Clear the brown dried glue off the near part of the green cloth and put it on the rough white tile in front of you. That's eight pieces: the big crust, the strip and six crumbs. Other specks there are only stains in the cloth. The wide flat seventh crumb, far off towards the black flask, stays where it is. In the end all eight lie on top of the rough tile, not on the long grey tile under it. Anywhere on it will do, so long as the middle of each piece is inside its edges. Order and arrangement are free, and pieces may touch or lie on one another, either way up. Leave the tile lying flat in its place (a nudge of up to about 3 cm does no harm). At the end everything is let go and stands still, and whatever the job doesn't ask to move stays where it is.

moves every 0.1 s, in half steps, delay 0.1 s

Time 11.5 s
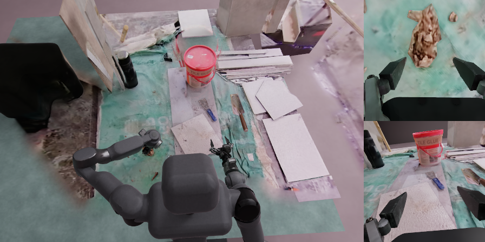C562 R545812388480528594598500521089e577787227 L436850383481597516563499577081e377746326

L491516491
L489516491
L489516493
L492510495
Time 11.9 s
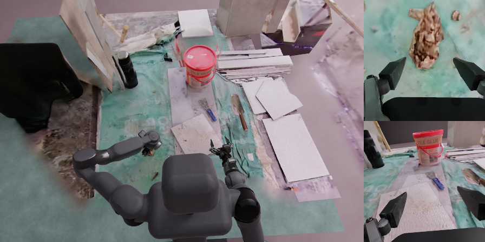C562 R545812388480528594598500521089e577787227 L435853382482597516564499577081e376747325

L494506494e498492502
L494504496
L494502498
L496502498
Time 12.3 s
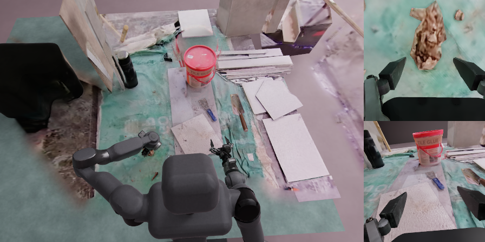C562 R545812388480528594598500521089e577787227 L434853382482597516564499577081e376746325

L498502498
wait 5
L490512501
L484522503
L484524501
L488520501
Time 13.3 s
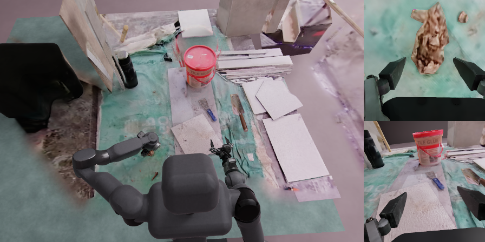C562 R545812388480528594598500521089e577787227 L432856382481597516563499577081e376747325

L494510500
L498508498
L500510500
L500512500
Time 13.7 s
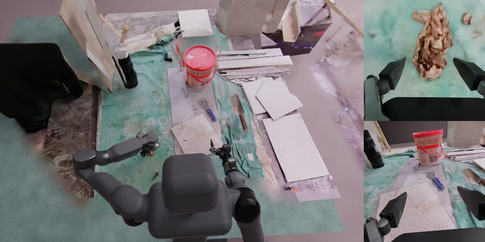C562 R545812388480528594598500521089e577787227 L431859382481597516563499578081e376747324

L504512500
L506510500
L504508498
L504506500
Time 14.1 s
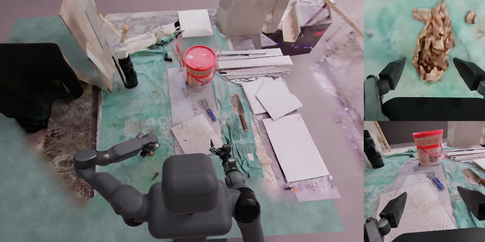C562 R545812388480528594598500521089e577787227 L430861382481597516563500578081e376748325

L504504500
L504504500
L504506500
L504504500
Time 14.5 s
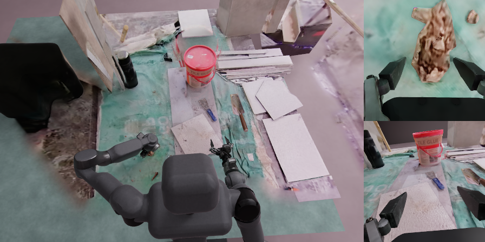C562 R545812388480528594598500521089e577787227 L430861382481597516563500578081e377749325

L504502500
L504502498
L504502498
L504502500
L504502500
L504502498
L504502498
L504502498498500500500
L504502498496500502500
L504502500
L504504500
L504504498
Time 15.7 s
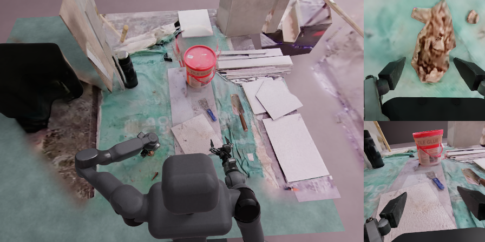C562 R545812388480528594598500521089e577787227 L430861383480597515563501578082e377749325

L504504498
L504504498
L504504498
L504504498
L504504498
L504500498491502489493
L504496500485504479493
L496496502482502477494
L494496506482502477500e488516477
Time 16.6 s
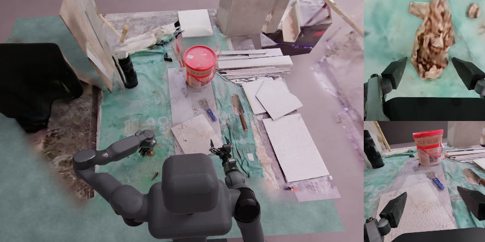C562 R545812388480528594598500521089e577787227 L432861382491599507565501576076e376748324

L493496509491500487500e495518482
L494500506
hold
L504498502
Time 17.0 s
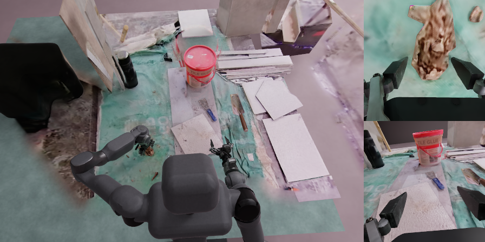C562 R545812388480528594598500521089e577787227 L431861383498600501565500576075e374750321

L504498500
L504498500
L504498500
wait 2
L504500500
L504502502
L502504502
L498508502e503524492
L498506502e503522490
L502504500
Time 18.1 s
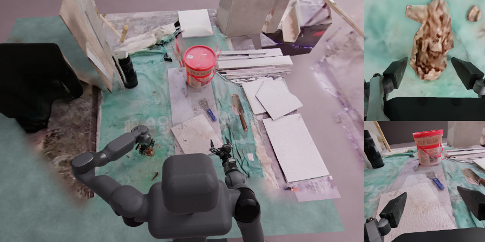C562 R545812388480528594598500521089e577787227 L431861383498600501565500576075e375752320

hold
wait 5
L500502498500500500494
L500502498500500500494
L500504498500500500489
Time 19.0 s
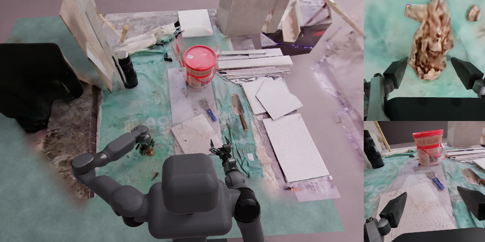C562 R545812388480528594598500521089e577787227 L431861383499600501565500576073e375753320

L498504498500500500489
L498502498500500500489
L498502498500500500489
L498504498500500500494
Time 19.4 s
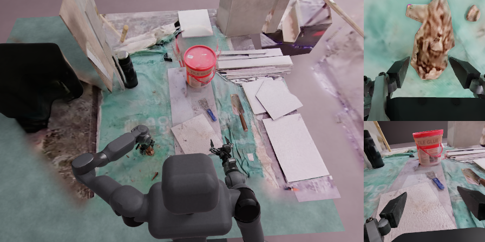C562 R545812388480528594598500521089e577787227 L431861383499600501565500576069e375753320

L498504498500500500494
L498502498500500500494
L498502498500500500504
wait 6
L500484498
L500466500
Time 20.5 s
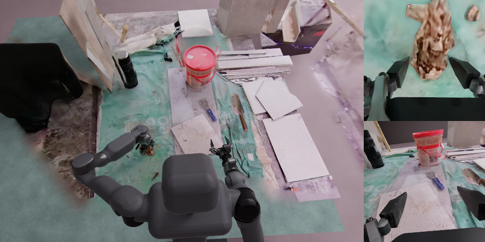C562 R545812388480528594598500521089e577787227 L431861383499600501565500576069e375752320

L515448509
L527438518e507502510
L550450525e520514523
L564466528
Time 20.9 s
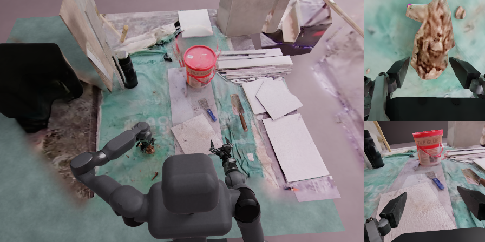C562 R545812388480528594598500521089e577787227 L435851384498600501565501576069e376752321

L568482525
L564488532500502500500
L564494532
L562496532
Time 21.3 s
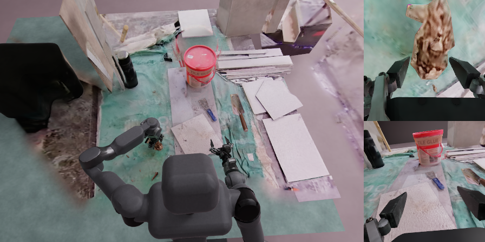C562 R545812388480528594598500521089e577787227 L449848389499600501566500575069e383755330

L562498528e551522537
L562498528e552522535
L564498528
L562498530
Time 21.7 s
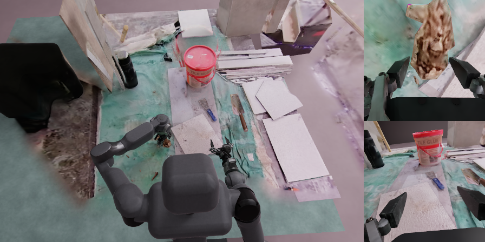C562 R545812388480528594598500521089e577787227 L463848394499600501567500575069e394758338

L562496532
L562496532
L560498530
L560498530
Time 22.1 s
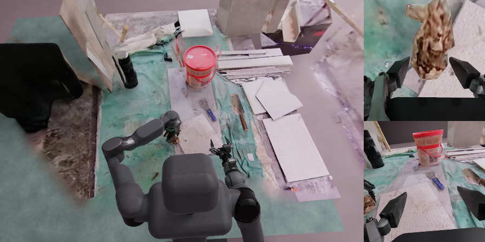C562 R545812388480528594598500521089e577787227 L477848399499600501566500575069e406760345

L560502530500500502500
L556504528
L531504518
L521510517
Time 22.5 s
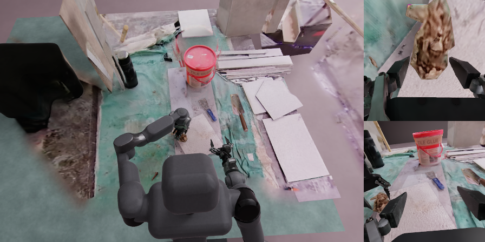C562 R545812388480528594598500521089e577787227 L490849404499600500567500574069e418761350

L523514518
L529514514
L519514511
L509510507
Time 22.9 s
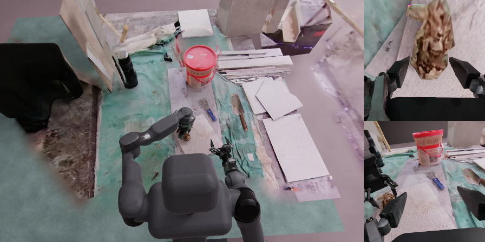C562 R545812388480528594598500521089e577787227 L495851407499600501567500574069e425762352

L504510506
L504512506
L504514504
L504514504
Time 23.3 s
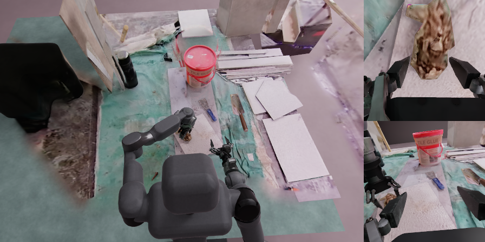C562 R545812388480528594598500521089e577787227 L497854407499600501567500575069e427762352

L504514504
L504512504
L500506502
hold
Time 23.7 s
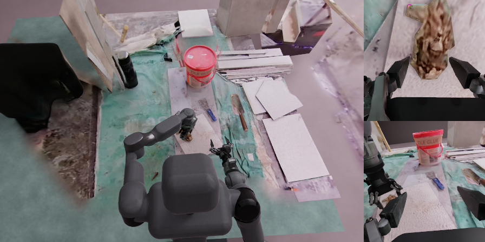C562 R545812388480528594598500521089e577787227 L498856408499600501567500575069e429763352

hold
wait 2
L498498502502502500519
L498496502502502500519
L488478501500498500515
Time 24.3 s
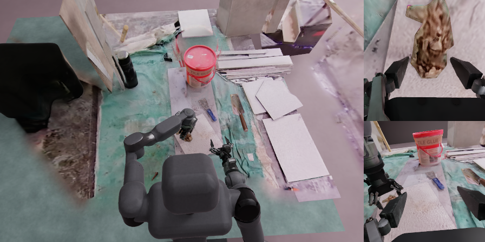C562 R545812388480528594598500521089e577787227 L498856408499600501567500574077e428763352

L476462502500496502505
L456458505504494502500
L446466504504492502500
L434480502502492504500
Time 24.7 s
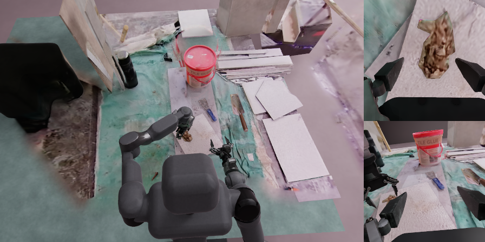C562 R545812388480528594598500521089e577787227 L491850408497600502564500577087e423761351

L436486502504492502500
L432494501504492502500
L432496501502492502500
L434498498502492502500
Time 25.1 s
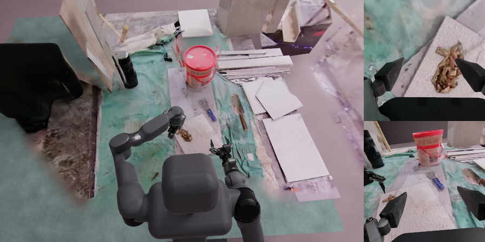C562 R545812388480528594598500521089e577787227 L476848409495600504559500581087e412759348

L432498501502490504500
L432500501502492504500
L434500500502492504500
L432500501504490502500
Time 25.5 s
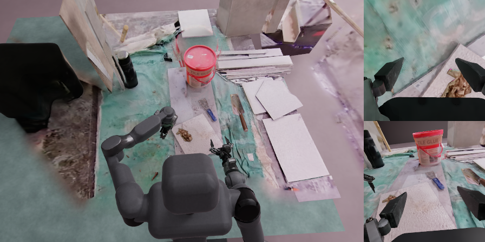C562 R545812388480528594598500521089e577787227 L462848409491600505553501585087e403758344

L434498500504492502500
L430498499502492504500
L434498500502492504500
L432498503502490502500
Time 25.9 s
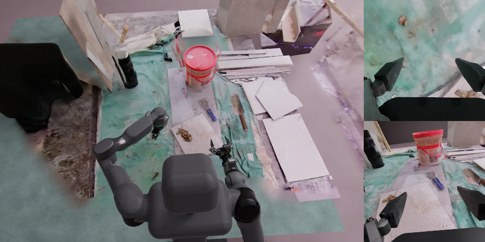C562 R545812388480528594598500521089e577787227 L447848409488599506547500588087e395756340

L430500501502490502500
L430500501502492504500
L432500501502492504500
L432498501502492504500
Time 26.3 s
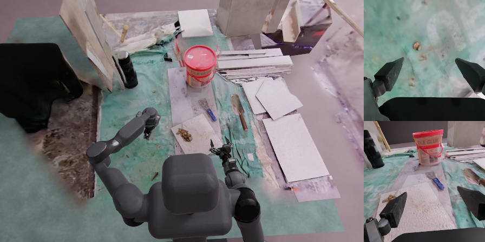C562 R545812388480528594598500521089e577787227 L433848410486599506541500591087e389755335

L430498501502490504500
L430500503502490504500
L428500503502490504500
L426502501502490504500
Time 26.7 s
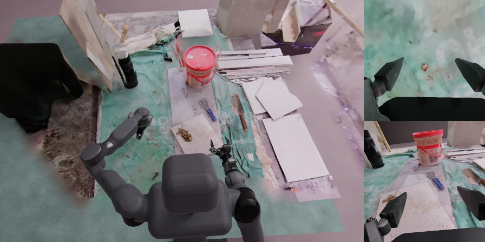C562 R545812388480528594598500521089e577787227 L419848410482598507535500594087e384753331

L426502501502490504500
L428508501500490504500
L432512503500492504500e489510483
L456508501500494502500e493510486
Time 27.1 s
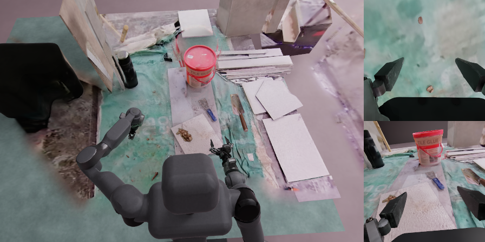C562 R545812388480528594598500521089e577787227 L404849411479598506529500596087e380752328

L466512498500494500500
L466516500502494502500
L462518499500494502500
L470514498
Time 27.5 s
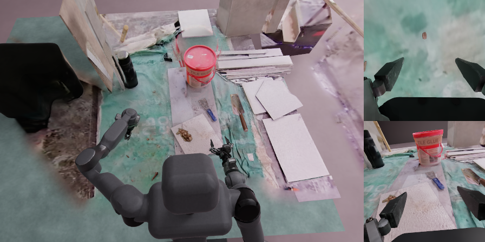C562 R545812388480528594598500521089e577787227 L397852411478597506525500597087e380754326

L482506499500498502500
L486508499
L486510499
L486510497500498500500
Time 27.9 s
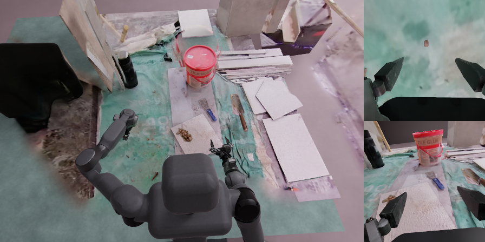C562 R545812388480528594598500521089e577787227 L393853411477597506524500597087e379754325

L486510497
L484510497
L484510499
L490506499
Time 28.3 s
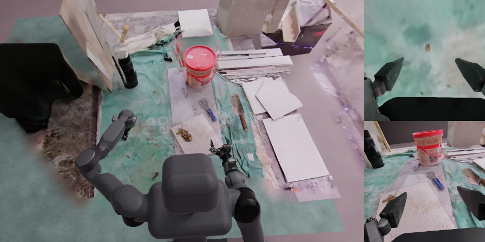C562 R545812388480528594598500521089e577787227 L391855411477597506524500597087e379754325

L496502498
hold
hold
L492508501500498500494
L488516501500498500494
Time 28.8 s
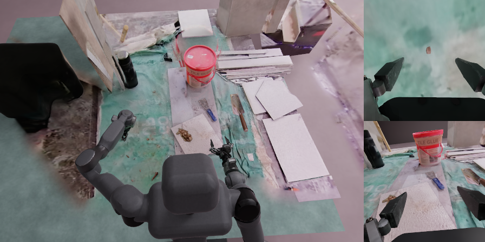C562 R545812388480528594598500521089e577787227 L390856411477597506523500597087e379755325

L488516499500500500489
L494514500500500500489
L492514501500500500489
L496510500500500500489
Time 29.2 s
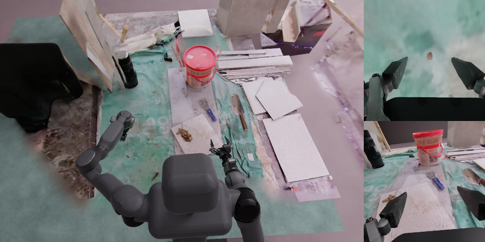C562 R545812388480528594598500521089e577787227 L387859411477597506522500597074e379755325

L500506500500500500489
L502506502500502500489
L502508500500502500489
L502508500500500502489
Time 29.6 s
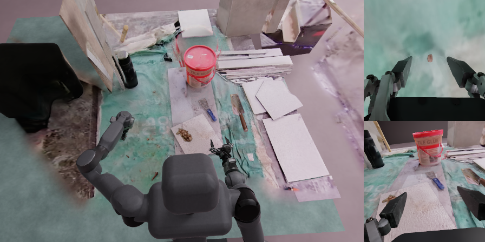C562 R545812388480528594598500521089e577787227 L387860411477597506523500597060e380756325

L502508500500500502489e506514498
L504508500500500500489e506514498
L504506500500500498489
L504506500500500498489
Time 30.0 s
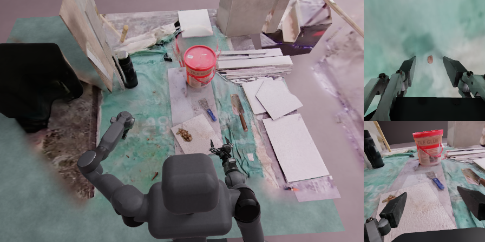C562 R545812388480528594598500521089e577787227 L386860411476597506522500597046e380757324

L506506498500500500489
L506504498500500500489
L506504498500502500489
L506504498500502498489
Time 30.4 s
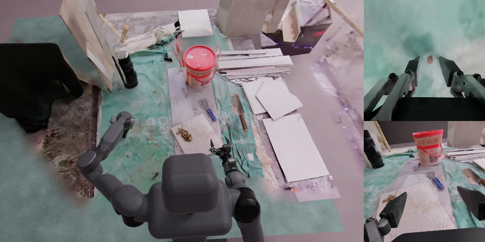C562 R545812388480528594598500521089e577787227 L386860411476597506522500598032e380757324

L504504498500500498492
L504504498
L504504500
L504502500
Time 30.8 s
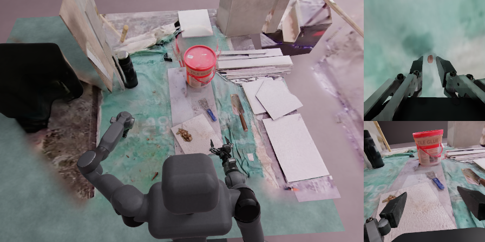C562 R545812388480528594598500521089e577787227 L386861411476597506522499597023e380757324

L504502500
L504504500498502500477
L504506500498502500477
L502504500500500500486
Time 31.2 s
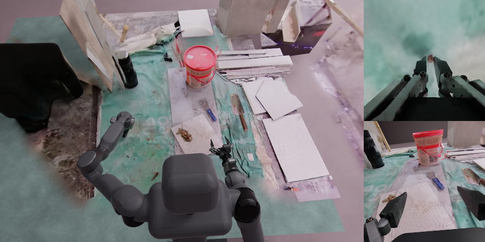C562 R545812388480528594598500521089e577787227 L387861411476597506523500597011e380758324

L500502500500500500492
L500502498500500500492
L500502498500500500492
L504478498
L510456497500504500492
L526440498502508500492
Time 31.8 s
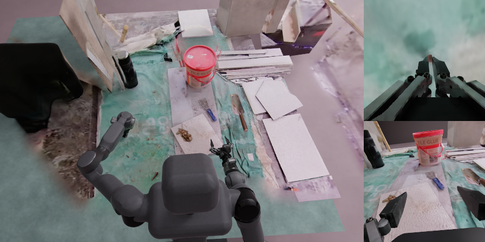C562 R545812388480528594598500521089e577787227 L387859410476597505523500597009e380757324

L542440497502508500492
L558454494500510500492
L564466494502510500492
L568482491502510500492
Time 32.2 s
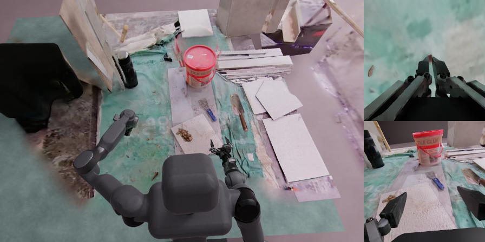C562 R545812388480528594598500521089e577787227 L396850409477597507528500596009e378754323

L571492487500510500492
L573496487500510500492
L573496487500510500492
L571498485498510500492
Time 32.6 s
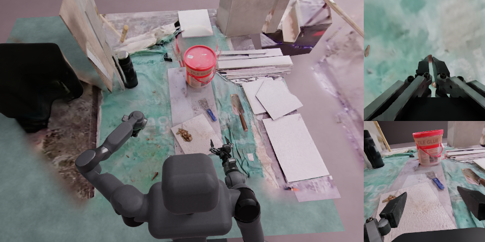C562 R545812388480528594598500521089e577787227 L410848406477597509534499594009e380755325

L573498487500510500492e516492525
L571498487500510500492e516488527
L569494489500510502492
L571496487500510500492
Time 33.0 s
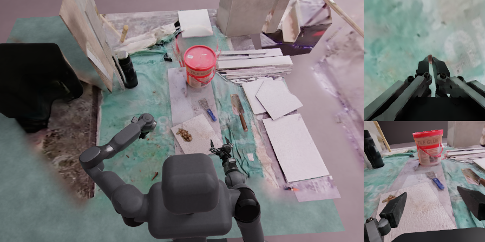C562 R545812388480528594598500521089e577787227 L425848403478597510539500592009e383754330

L571496487500510500492
L567496487500510500492e524488530
L571496487500510500492e526484534
L568494491502510502492
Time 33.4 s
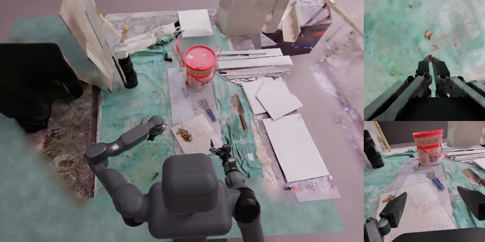C562 R545812388480528594598500521089e577787227 L439848400479597511545500589009e388755335

L569496487500510500492
L567496487500510500492
L567496489500508502492e536490534
L569496487500508500492e540486535
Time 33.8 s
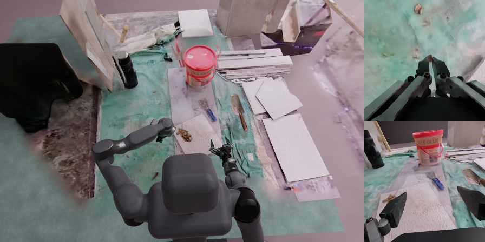C562 R545812388480528594598500521089e577787227 L454848397479597512550500587009e395755340

L568496491502510500492
L565496490500510502492
L569496485500510502492
L566496492502508500492
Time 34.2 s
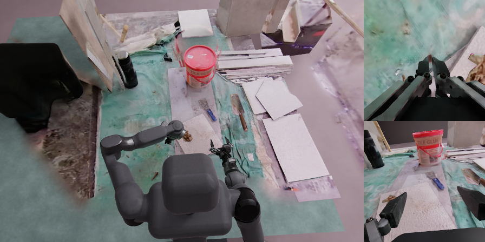C562 R545812388480528594598500521089e577787227 L469848394480597514556500583009e404754346

L563498490500508500492
L565498488500508502492e552488529
L565500488500508502492e554486528
L564500494502508502492
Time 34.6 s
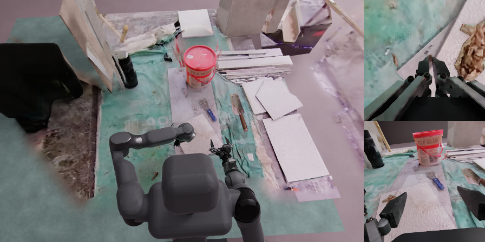C562 R545812388480528594598500521089e577787227 L483848391481597515560500580009e413754351

L558504494500508500492
L536504496
L524512498500502502492
L526516498500504502492
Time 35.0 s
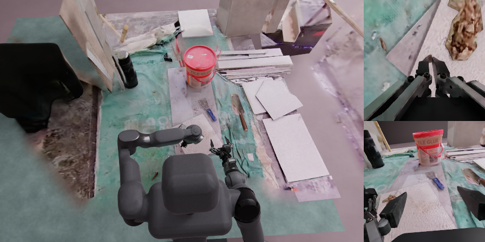C562 R545812388480528594598500521089e577787227 L494849390482597516564500577009e422755354

L528518494
L520514499
L512508501500502500492
L506508502
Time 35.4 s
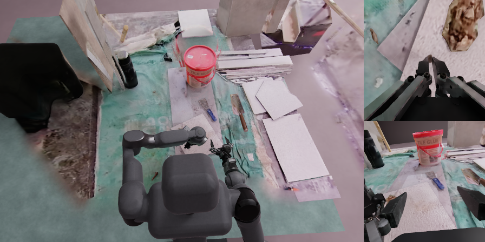C562 R545812388480528594598500521089e577787227 L499852388482597516566500575009e427757354

L502512502
L504514502
L504512502
L504512502502502502492
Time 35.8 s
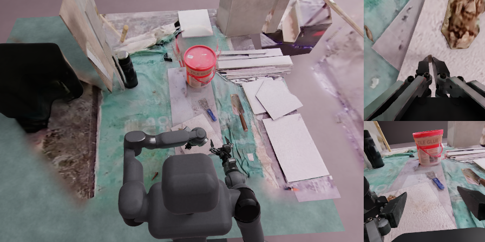C562 R545812388480528594598500521089e577787227 L500855388482597516566500575009e428758354

L504512502
L502506500
hold
L498498504
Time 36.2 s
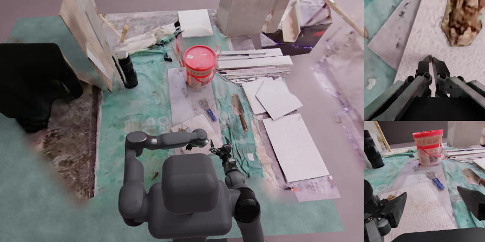C562 R545812388480528594598500521089e577787227 L501857388482597516567500574009e429759354

L498498504
L498498504
hold
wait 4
L500498500498500500523
